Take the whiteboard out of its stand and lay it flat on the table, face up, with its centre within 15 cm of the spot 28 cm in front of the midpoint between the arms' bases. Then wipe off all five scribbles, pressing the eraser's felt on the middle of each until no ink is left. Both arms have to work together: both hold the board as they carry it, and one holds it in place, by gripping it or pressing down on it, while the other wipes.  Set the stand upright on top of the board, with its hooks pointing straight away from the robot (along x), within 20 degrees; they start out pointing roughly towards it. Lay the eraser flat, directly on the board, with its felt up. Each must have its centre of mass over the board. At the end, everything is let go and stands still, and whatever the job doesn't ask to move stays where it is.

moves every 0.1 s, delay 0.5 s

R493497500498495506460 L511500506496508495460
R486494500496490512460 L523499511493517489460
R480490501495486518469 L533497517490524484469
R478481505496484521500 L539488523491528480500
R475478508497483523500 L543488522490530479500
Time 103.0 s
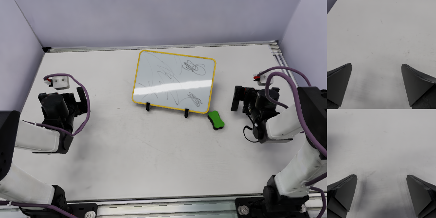C555 R578672388511537592599499489082 L410662380476528593597502525082

R471480505496482523500 L546492518488532478500
R470483502494481524500 L547497515486532478500
R470482501494481524500 L547502513484533478500
R471479502495481524500 L547502511484533478500
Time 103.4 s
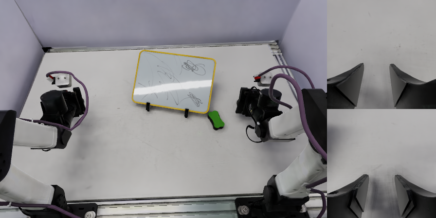C555 R575672386498544590600510498041 L415664384494538592599494509041

R471479501495481524500 L547499510485533478500
R471482500494480525500 L546496509485533478500
R472485499493480525500 L545495508485533477500
R472486498492480525500 L544494507485532477500
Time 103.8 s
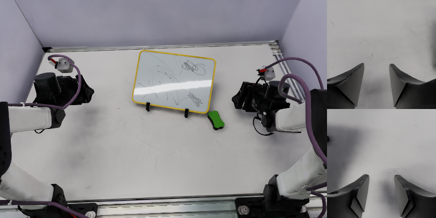C555 R568670388475547585595530511041 L426661392527544586595474483041

R472484497492480525500 L543494504485533477500
R474483497493481523500 L543493502485533478500
R477483497494483521500 L543491502486534478500
R481485496495485519500 L541490498487532479500
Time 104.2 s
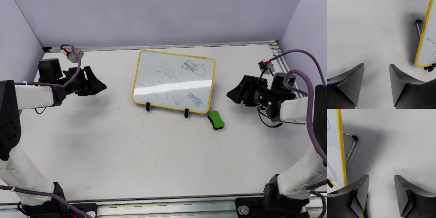C555 R561665389452543577583550524041 L438662399558546567580453463041

R484486496495487517500 L540490494487530480500
R488487498497489514500 L532491488488524483500
R491486500498491512500 L524490487490519485500
R494487501500493508500 L516490484493513489500
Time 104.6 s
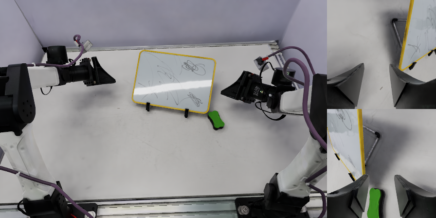C555 R554663389432537564567567532041 L447662407581540544558434452041

R497488502501495506500 L510489486495509492500
R499489503502497504500 L507490488497506494500
R499491503502497503500 L507490492499505494500
R500492503503498502500 L506491494500504495500
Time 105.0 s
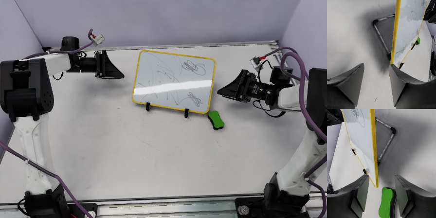C555 R550662388422531555554578533041 L457663410593531521537423447041

R500493504503498502500 L506491495500504495500
R501494504503498501500 L506493496500504496500
R501496503 L504494498500503497500
R501497501 L503498499
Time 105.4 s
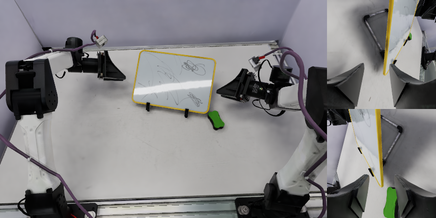C555 R549661387420529553551580533041 L458662408594529516533420449041

R501500500
hold
hold
hold
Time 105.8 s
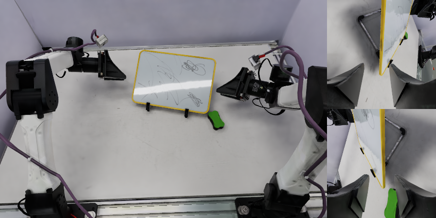C555 R549659388419526552549580536041 L459660407596525513528419448041

hold
R493504504 L510503500501499500500
R487507507501501500500 L520504500502499500500
R486507508 L520504499
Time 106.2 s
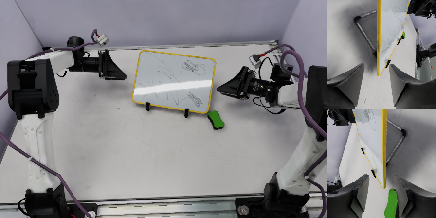C555 R549659388418526552548580536041 L460660406596524512527419448041

R484507509 L522499501503499501500
R485506509 L518492507506498502500
R486506510501502499500 L514492508506497502500
R489506509 L509492508505497502500
R491504509 L508493507504496503500
R492502509501503499500 L507493507504496503500
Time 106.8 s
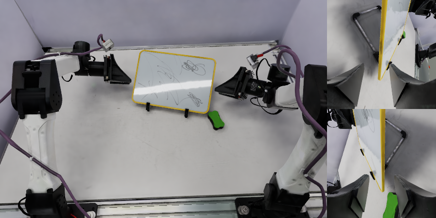C555 R547660389418525551548580537041 L465664405597523510525417450041

R491501509 L507495506504496503500
R490501509 L508495506504496503500
R491502509 L508495506504496503500
R492502509 L507495506503496503500
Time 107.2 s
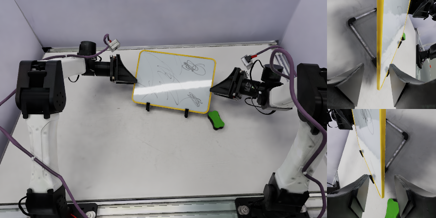C555 R543662391418525551547580537041 L470664405597522509523418448041

R494501508 L504494506503496502500
R495501506 L502494505503496502500
R496500505 L499495505503496502500
R497500505 L499495505503496503500
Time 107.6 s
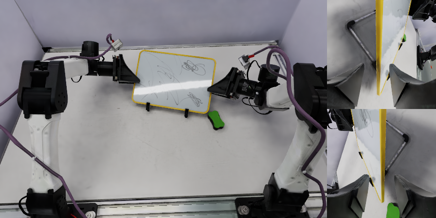C555 R541662392418525552548579538041 L472665406597522509524418447041

R497500505 L499494505503496503500
R497500504 L499494505503496503500
R497500504 L499493504503497502500
R499501502 L499491503503498501500
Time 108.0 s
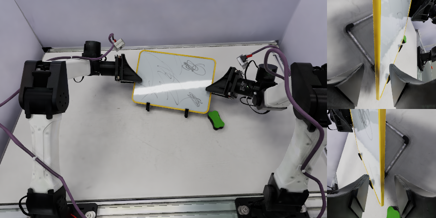C555 R540663393418525552548579538041 L474665406597522509523418447041

L500488503503499501500
L500490502
L500494501
hold
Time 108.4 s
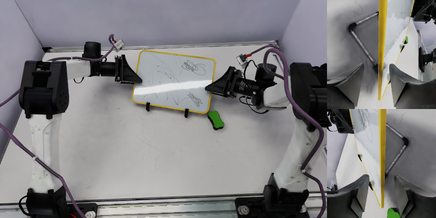C555 R539663393419525553548579538041 L474666406597524511526419448041

L500502499
L500503499
L500502499
L500502499
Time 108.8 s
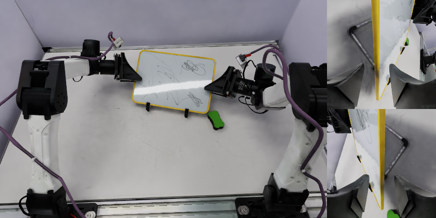C555 R539663394419525553549579537041 L474663407596524513528420446041

L500502500
hold
hold
hold
L501502501
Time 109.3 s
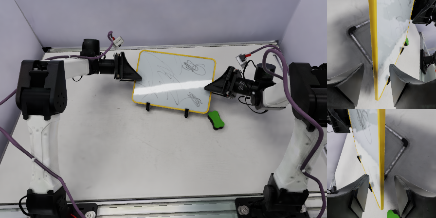C555 R539663394419525553549579537041 L474663407596525513528420447041

L501503500
L501503500
L500503500
L500503500
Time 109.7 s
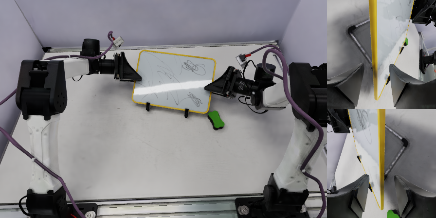C555 R539663394419525553549579537041 L474663407596525513528420447041

L500503500
R499500500500499500467 L500503500500500499467
R500500500500499500467 L500503500500500499467
R500500500500499500477 L500503500500500499476
R501502500 L499504500500500500495
R501502501 L499505500500500500495
R501502501 L500505500500500500495
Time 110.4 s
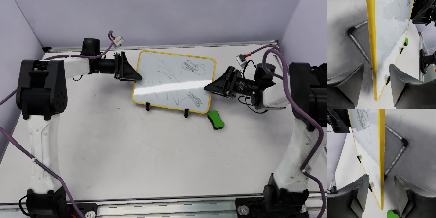C555 R539663394419525553549579537031 L474663407596525513528420446032

R501502501499501499504 L500504500
R501502501 L500504500
R501502500 L500503500
R501502501 L499503500
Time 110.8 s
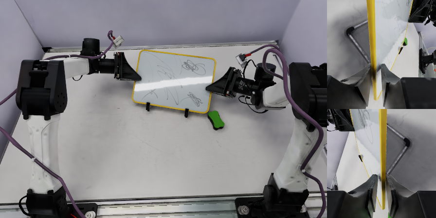C555 R539662394418524553548579538012 L474662407596524513527420446014

R502495506 L501496506
R503488512 L502489512
R503478509 L502479509500499501490
R501469505 L501470504
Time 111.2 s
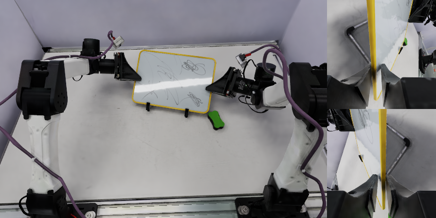C555 R539662394418525552548580537012 L474663407596523512526420446014

R498468488498499501500 L497468485496498502490
R495465476496498501500 L494465471495497502490
R496466480 L494465474497497502490
R495475475498498502500 L493472468497496503490
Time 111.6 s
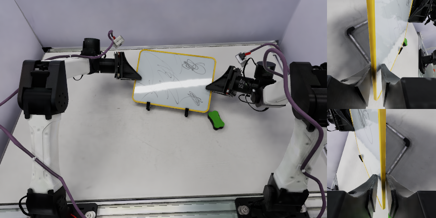C555 R539662395419526552548579537012 L474662409597523512526420446014

R495486473496498503500 L492483466495495503490
R493496465492497503500 L490494456491494503490
R493496464492497503500 L490495455491494503490
R493492466493497502500 L490491457492494502490
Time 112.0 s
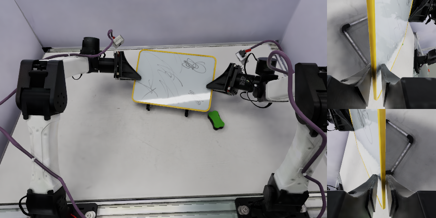C555 R539657391418530549548581532012 L474659403596524511527416452014

R493492467494497502500 L490491458493494502490
R495491477497498502500 L493489471496495502490
R495494476496498502500 L493492470495495502490
R495496474495498502500 L493494467494495502490
